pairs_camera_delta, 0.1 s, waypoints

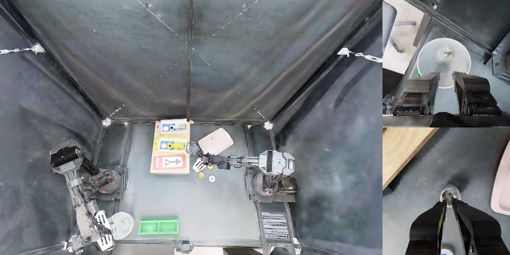R 54 222 1099, -24 23 94, 70 -64 33, 6. L -375 475 828, -3 42 91, -49 -80 36, 19. Camera 1135, 3 -44 -90

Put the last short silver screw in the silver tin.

R: position x=+3 y=+4 z=+9 rotation rx=-0.3 ry=+0.6 rz=+0.3 grip=-6 | L: position x=+0 y=+0 z=+0 rotation rx=-0.3 ry=-0.1 rz=-0.2 grip=+1
